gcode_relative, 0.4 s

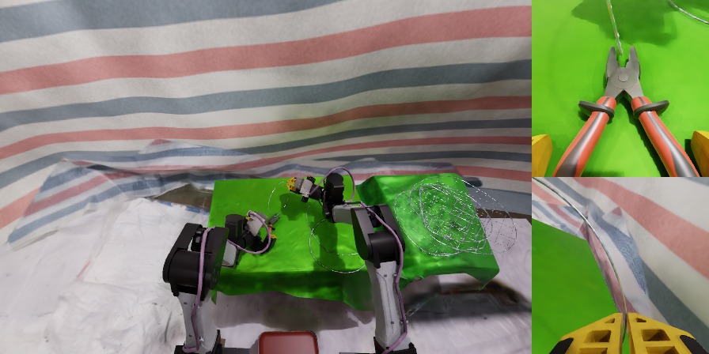R 564 3 96, 44 90 -4, 71 -32 62, 3. L 410 105 -3, 67 -55 -51, -63 -78 1, 94. Camera -54 67 790, 68 3 -73, 4 -100 -1

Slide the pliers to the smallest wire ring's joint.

T1 G91 G1 X0.5 Y-0.2 Z0.2 A0.0 B0.0 C-0.1 S0.0
T2 G91 G1 X0.0 Y0.0 Z0.0 A0.0 B0.0 C0.0 S94.3
